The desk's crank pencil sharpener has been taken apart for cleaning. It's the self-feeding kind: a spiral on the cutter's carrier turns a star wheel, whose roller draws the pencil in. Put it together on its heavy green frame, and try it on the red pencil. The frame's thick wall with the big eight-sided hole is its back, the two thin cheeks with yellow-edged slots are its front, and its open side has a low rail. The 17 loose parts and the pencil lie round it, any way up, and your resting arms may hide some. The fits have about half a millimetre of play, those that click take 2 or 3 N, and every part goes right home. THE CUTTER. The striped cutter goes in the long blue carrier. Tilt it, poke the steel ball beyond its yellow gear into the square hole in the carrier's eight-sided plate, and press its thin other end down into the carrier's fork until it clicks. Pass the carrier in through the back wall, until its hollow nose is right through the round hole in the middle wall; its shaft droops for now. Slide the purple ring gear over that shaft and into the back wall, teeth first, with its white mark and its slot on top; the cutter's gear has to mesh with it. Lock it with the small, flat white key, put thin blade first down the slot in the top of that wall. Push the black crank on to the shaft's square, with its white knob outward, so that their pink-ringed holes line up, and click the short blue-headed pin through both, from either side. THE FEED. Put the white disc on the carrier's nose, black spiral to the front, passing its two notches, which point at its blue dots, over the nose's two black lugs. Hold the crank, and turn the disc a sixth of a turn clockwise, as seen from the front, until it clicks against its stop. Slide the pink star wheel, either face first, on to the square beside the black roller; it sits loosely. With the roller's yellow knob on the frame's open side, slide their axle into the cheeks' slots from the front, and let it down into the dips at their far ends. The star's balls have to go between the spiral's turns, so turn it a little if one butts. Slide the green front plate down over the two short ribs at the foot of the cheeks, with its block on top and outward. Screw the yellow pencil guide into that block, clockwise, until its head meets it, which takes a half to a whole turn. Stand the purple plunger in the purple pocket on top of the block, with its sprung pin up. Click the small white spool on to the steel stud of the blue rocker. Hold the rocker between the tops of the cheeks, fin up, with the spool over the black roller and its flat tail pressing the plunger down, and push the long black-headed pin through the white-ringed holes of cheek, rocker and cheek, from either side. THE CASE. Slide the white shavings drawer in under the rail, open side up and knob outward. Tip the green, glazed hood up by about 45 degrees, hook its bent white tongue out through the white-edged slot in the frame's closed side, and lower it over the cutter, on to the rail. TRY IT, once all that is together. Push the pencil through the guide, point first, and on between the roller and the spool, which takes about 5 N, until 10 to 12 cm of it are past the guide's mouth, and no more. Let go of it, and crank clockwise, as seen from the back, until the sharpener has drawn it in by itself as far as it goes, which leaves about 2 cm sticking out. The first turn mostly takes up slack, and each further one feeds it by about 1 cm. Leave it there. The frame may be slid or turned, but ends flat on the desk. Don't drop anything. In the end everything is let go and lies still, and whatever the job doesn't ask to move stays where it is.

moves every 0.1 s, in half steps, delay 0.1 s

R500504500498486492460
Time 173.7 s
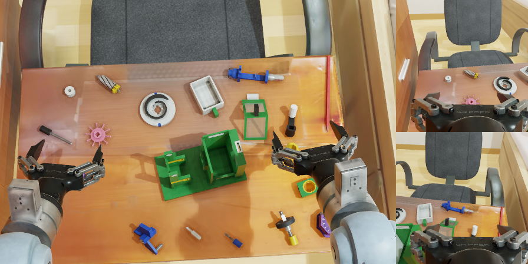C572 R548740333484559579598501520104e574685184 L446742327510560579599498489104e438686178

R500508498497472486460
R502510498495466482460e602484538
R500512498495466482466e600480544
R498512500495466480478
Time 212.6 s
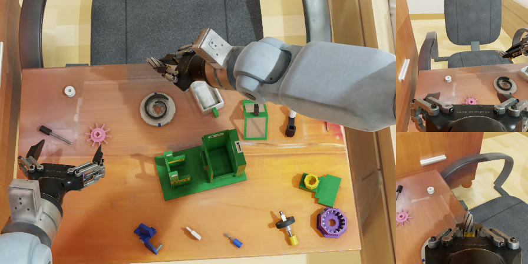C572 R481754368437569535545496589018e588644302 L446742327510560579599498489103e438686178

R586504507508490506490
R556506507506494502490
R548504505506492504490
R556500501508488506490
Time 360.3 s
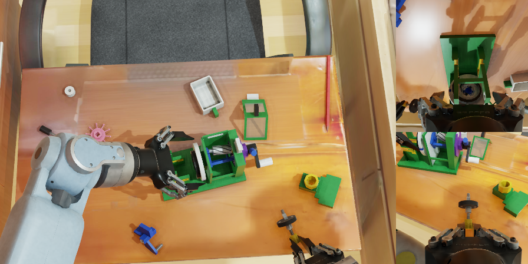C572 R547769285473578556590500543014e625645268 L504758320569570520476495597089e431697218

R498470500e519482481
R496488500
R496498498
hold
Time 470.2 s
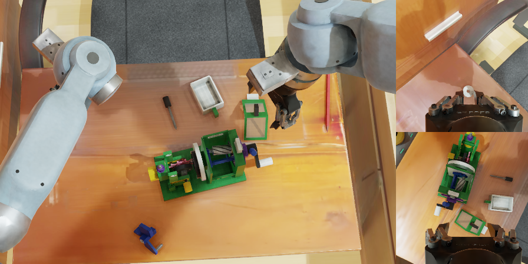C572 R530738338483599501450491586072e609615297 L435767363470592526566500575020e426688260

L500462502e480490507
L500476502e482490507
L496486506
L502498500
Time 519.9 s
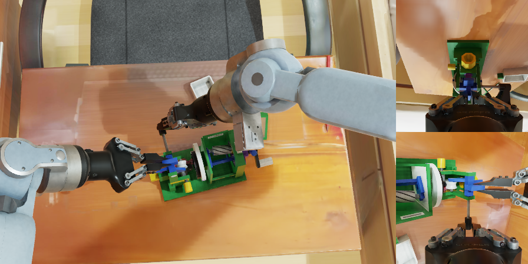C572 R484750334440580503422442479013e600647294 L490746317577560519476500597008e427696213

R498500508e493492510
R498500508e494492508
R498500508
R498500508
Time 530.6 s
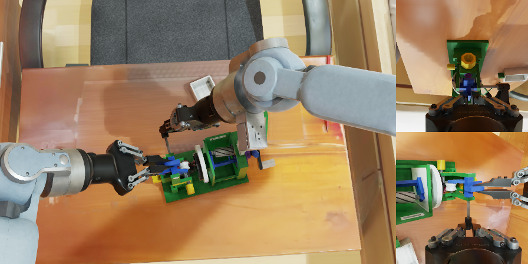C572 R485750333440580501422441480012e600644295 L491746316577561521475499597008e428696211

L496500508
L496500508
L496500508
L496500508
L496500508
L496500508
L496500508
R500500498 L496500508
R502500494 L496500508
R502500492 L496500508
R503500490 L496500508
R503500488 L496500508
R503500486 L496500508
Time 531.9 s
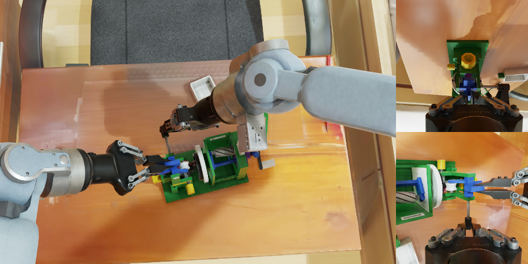C572 R485750333440580502422441480012e600644295 L491746316577560521475499597008e428696211

R503502484 L496500508
R503502480 L496500508
R503502478e504492502 L496500508
R503504476496500498490e504492502 L496500508
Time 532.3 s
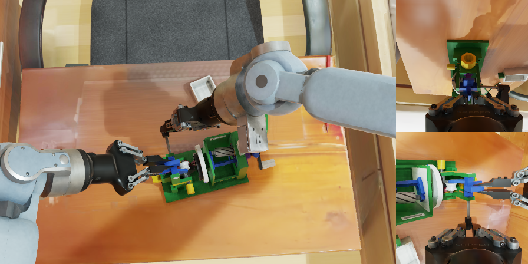C572 R486750333440580503422441480012e601644295 L491746316577561521475499597008e428696211

R503504474 L496500508
R504504470 L496500508
R504504468 L496500508
R504504466494496500490 L496500508
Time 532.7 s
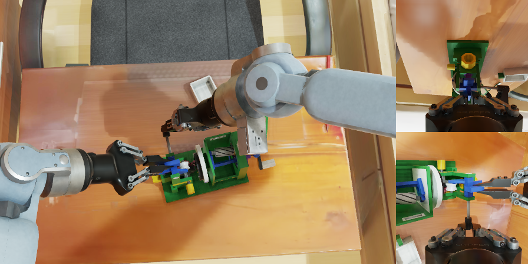C572 R486750333440580505421442481012e601643295 L491746316577561521475499597008e428696211

R502506466494496500490 L496500508
R502506468494496500490 L494500508
R500506468494496500490 L493500510
R500506468494496500490 L493500510
R500506468494496500490 L493500510
R500506468494496500490 L493500510
R500506468494496500490 L493500510
R500506468494496500490 L493500510
R500506468494496500490 L493500510
R500506468494496500490 L493500510
R500506468494496500490 L493500510
R500506468494496500490 L493500510
R500506468494496500490 L493500510
R500506468494496502490 L495498510500498500493
R500506468494496502490 L495498510
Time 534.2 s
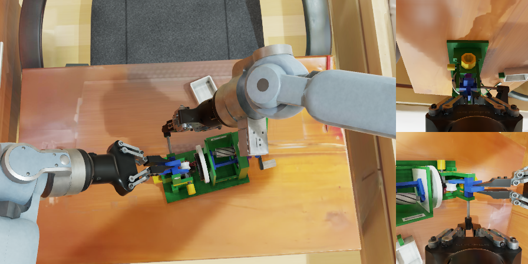C572 R486749333440580505421442481013e602643295 L492746316577560520475500597008e428696211

R500506468494496500490 L495498510
R500506468494494500490 L495500510
R500506468494494500490 L495500510
R500506468494496500490 L495498510
R500506468494496500490 L495498510
R500506468494496500490 L495498510
R500506468494496500490 L495500510
R500506468494496500490 L495500510
R500506468494496500490 L495498510
R500506468494496500490 L495498510
R500506468494496500490 L495498510
R500506468494494500490 L495498510
R500506468494494500490 L495498510
R500506470492494500490 L495498510
R499506474492494500490 L495498510
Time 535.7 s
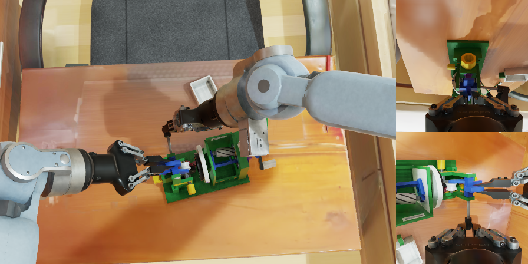C572 R487749333440580505421442480013e602643295 L492746316577560520475500597007e428696211

R497506476492494500490 L493500510
R497506478492496500490 L493500510
R497506482494496500490 L493498510
R497504484494496500490 L493498510
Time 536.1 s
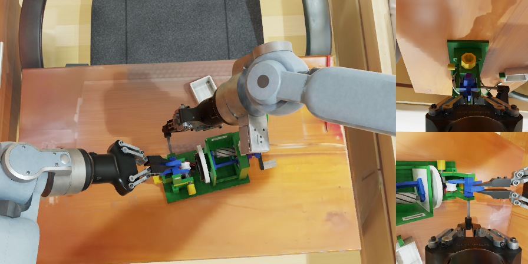C572 R487750333440580503421442481013e601642295 L492746316577560520475500597007e428696211

R497504486494496500490 L493500510
R497504488494496500490 L493500510
R497504490496496500490 L493500510
R496504494 L493500510
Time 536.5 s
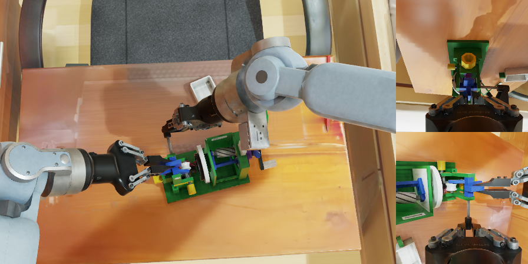C572 R486750332441580501421442481013e600642296 L492746316577560520475500597007e428696211

R496502496e489490511 L493500510
R496502498496498500490e487488513 L493500510
R496502500 L493500510
R496502504 L493500510
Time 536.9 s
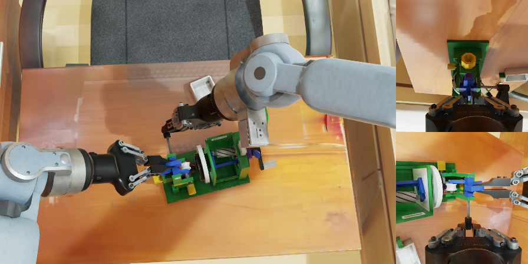C572 R486750332441581499421442481013e599641298 L492746316577560520475500597007e428696211

R496502506498498500490 L493500510
R496500508 L493500510
R498500506 L493500510
L494500508
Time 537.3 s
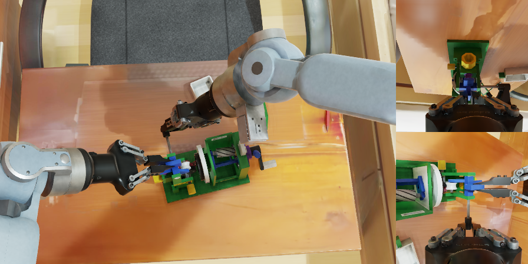C572 R486750333441581497421442480013e597641298 L492746316577560520475500597007e428696211

Re496492506 L494500508
Re496492506 L494500508
L494500508
L494500508
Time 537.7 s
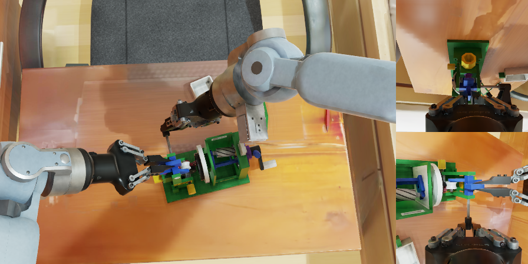C572 R486750333441581497421442480013e597640299 L492746316577560520475500597007e428696211

L494500508
L494500508
L494500508
L494500508
L494500508
L494500508
L494500508
L496500508
L495500510
L495500510
L496500508
L496500508
L496500508
L496500508
L496500508
L496500508
L496500508
L496500508
L496500508
L496500508
L496500508
L496500508
R500500498 L496500508
R500500494 L496500508
R502500492 L496500508
R503500490 L496500508
R503500488 L496500508
R503500486 L496500508
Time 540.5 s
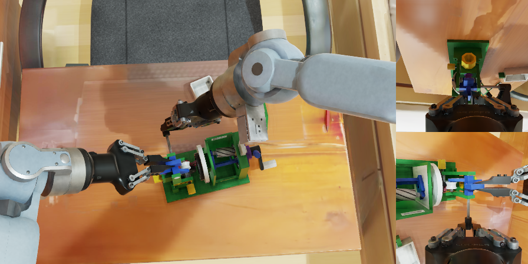C572 R486750333441581498421442481013e597639299 L492746316577560520475500597008e428696211

R503500484e504488502 L496500508
R503500484e502488502 L496500508
R503500484 L496500508
R503500486 L496500508
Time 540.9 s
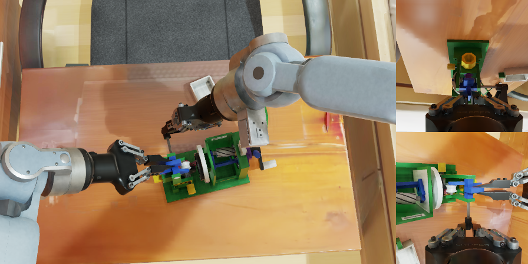C572 R486750332441581498421442481013e598638299 L492746316577560520475500597008e428696211

R503500486 L496500508
R503500486 L496500508
R503500484 L496500508
R503500484 L496500508
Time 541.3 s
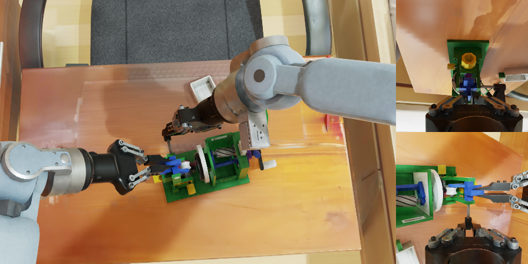C572 R486750331441581498421442481013e598638299 L492746316577560520475500597008e428696211

R503500482498500502490 L496500508
R505500480 L496500508
R503502480 L496500508
R503502480 L496500508
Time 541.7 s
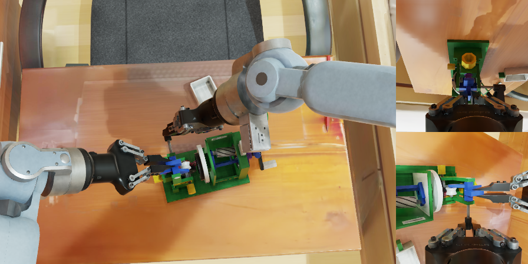C572 R487750331440580499421441481012e599638298 L492746316577560520475500597008e428696211

R503502480 L496500508
R503502480 L496500508
R503502480 L496500508
R503502480 L496500508
R503502480 L496500508
R503502480 L496500508
R503502480 L496500508
R503502480 L496500508
R503502480 L496500508
R501502480 L496500508
R501502480 L496500508
R503502480 L496500508500500500493
R503502480 L497500510
R501502480 L497500510
R501502480 L496500508
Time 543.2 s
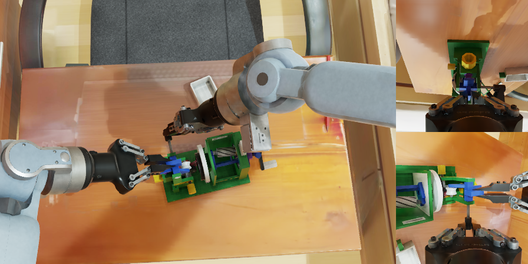C572 R487750331440580500421441481012e599638298 L492746316578560519475501597007e428696212

R501502480 L496500508
R501502480 L496500508
R501502480 L496500508
R501502480 L496500508
R501502480 L496500508
R501502480 L496500508
R501502480 L496500508
R501502480 L496500508
R501502480 L496500508
R501502480 L496500508
R501502480 L496500508
R501502482 L496500508
R501502486 L496500508
R501502488 L496500508
R499502490 L496500508
R498502494 L496500508
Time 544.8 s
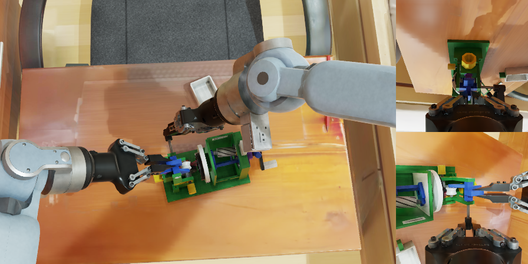C572 R487750331440580499421441481012e599638298 L492746316578560519476501597007e428696212

R498502496 L496500508
R498502498 L496500508
R498500502 L496500508
R498500504498500498490 L496500508
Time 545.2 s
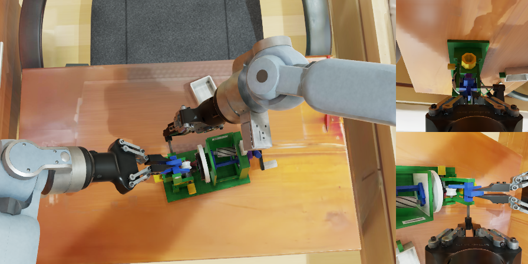C572 R487750331440580498421441481012e599638299 L492746316578560519475501597007e428696212

R498500506e489490509 L496500508
R497500510 L496500508
R497500512 L496500508
R497498512 L496500508
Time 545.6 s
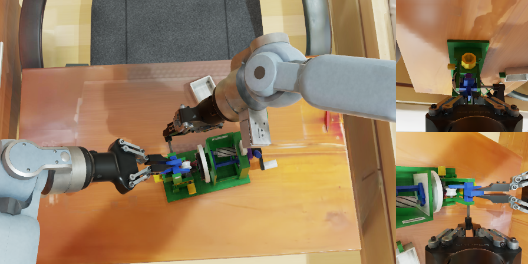C572 R487750331441581496421442482012e597637300 L492746316578560519475501597007e428696212

R497498510 L496500508
R497498510 L496500508
R497498510 L496500508
R497498510 L496500508
R500498508 L496500506
R500498506 L496500506
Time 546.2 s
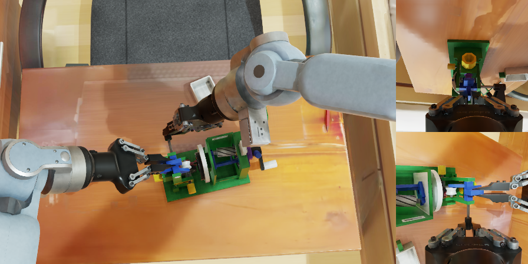C572 R487750331441581496421442482012e597637300 L492746316578560519475501597007e428696212

R500500506 L496500506
L496500506
L496500506
L496500506
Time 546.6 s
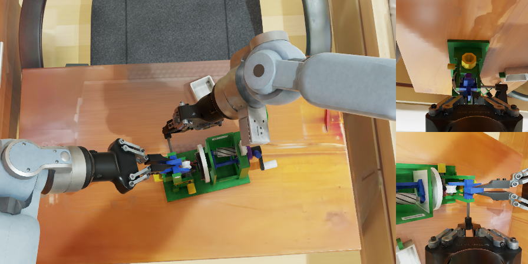C572 R487750332441581497421442482012e597637300 L492746316578560519475501597007e428696212

L496500506
L496500506
L496500506
L498500506502500502493
L498500506
L498500506
L498500506
L496500506
L496500506
L498500506
L498500506
L496500506
L496500506
L498500506
L498500506
L496500506
L496500506
R500500496 L498500506
R500500494 L498500506
R502500492 L496500506
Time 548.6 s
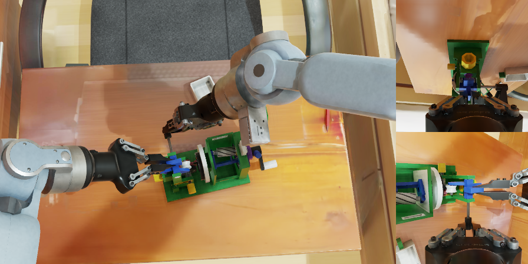C572 R487750332441581497421442482012e597637300 L492746316577560519476500597007e428696212

R503500490 L496500506
R503500488 L496500506
R503500486 L498500506
R503500484 L498500506
